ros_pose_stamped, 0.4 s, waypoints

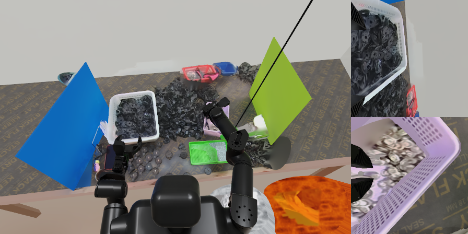R 658 -306 39, 17 -30 -94, -87 -49 -1, 16. L 480 228 229, 96 -14 -24, -15 -99 0, 94. Camera -84 1 1217, 56 -2 -83, -5 -100 -1
right_pose: {position: {x: 0.6584, y: -0.3063, z: 0.0388}, orientation: {x: 0.850, y: -0.498, z: 0.152, w: 0.085}}
right_gripper: {position: 0.0159}
left_pose: {position: {x: 0.4800, y: 0.2276, z: 0.2292}, orientation: {x: 0.786, y: -0.059, z: 0.613, w: 0.045}}
left_gripper: {position: 0.0944}

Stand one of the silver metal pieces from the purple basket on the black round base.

right_pose: {position: {x: 0.6572, y: -0.3049, z: 0.0317}, orientation: {x: 0.851, y: -0.496, z: 0.150, w: 0.087}}
right_gripper: {position: 0.0153}
